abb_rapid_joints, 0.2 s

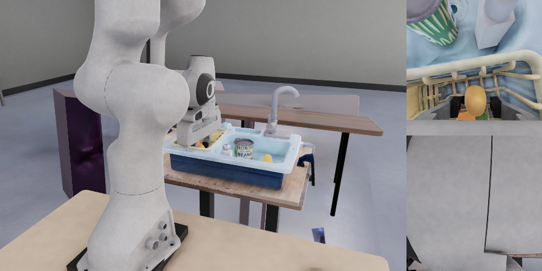R joints -13 7 13 -162 -7 168 152, 360 10 64, -1 0 -100, -98 18 1, 41. Camera -474 -352 467, 85 36 -37, 39 -92 -1
MoveAbsJ [-13.1,6.6,12.9,-162.1,-7.0,167.9,151.9], vmax, fine, tool0;
g_MoveTo 41.4;

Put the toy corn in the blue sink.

MoveAbsJ [-13.1,6.4,12.9,-162.1,-7.1,167.9,151.8], vmax, fine, tool0;
g_MoveTo 41.9;
